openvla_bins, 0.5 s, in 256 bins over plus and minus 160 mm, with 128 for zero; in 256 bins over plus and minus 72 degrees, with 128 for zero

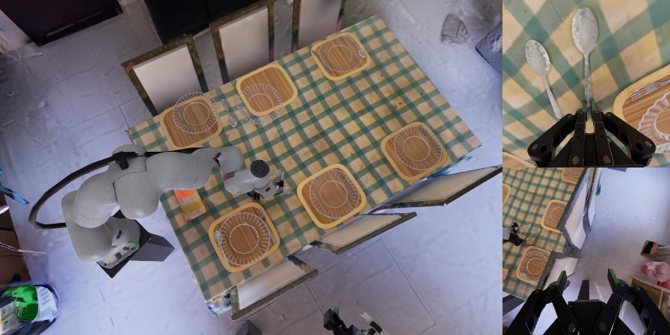R 288 454 919, 31 -10 95, 76 63 -18, 88. L 24 103 1431, -1 29 96, -4 96 -29, 11. Camera 1412, 0 -29 -96

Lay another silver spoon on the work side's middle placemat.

128 128 128 128 128 128 255 137 121 90 126 124 117 0
